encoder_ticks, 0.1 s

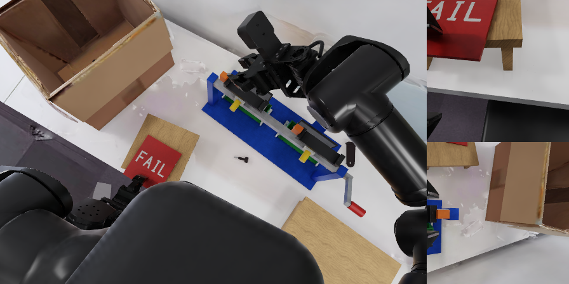R joints -66 -23 71 -101 -55 61 19, 449 108 357, 10 64 -77, 99 -16 0, 39. L joints 39 56 -57 -132 -32 67 9, 72 239 69, 48 3 -88, -87 -8 -48, 87. Camera 159 20 966, 17 9 -98, 47 -88 0
1292,1790,2850,902,1420,2739,2268,39,2494,2688,1395,544,1679,2814,2148,87

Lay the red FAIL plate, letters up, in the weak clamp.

1292,1790,2850,902,1420,2739,2268,40,2523,2688,1397,541,1671,2816,2202,83
